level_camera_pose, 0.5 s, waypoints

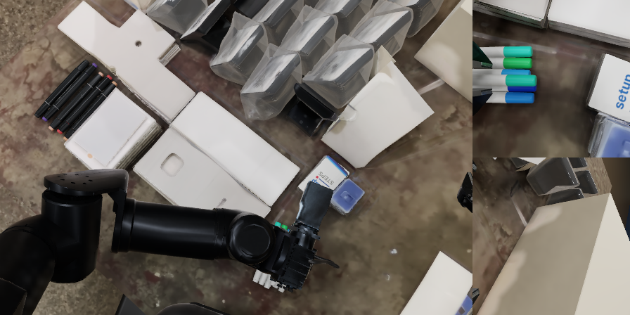R 436 894 126, 8 59 80, 100 0 -9, 107. L 93 1059 -6, 0 100 1, 92 1 -39, 22. Camera 1093, 0 99 17, 100 0 0
R609723281508559580600500491107 L523765248500600501592501461022

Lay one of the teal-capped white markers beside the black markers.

L524766248499600501592501460022
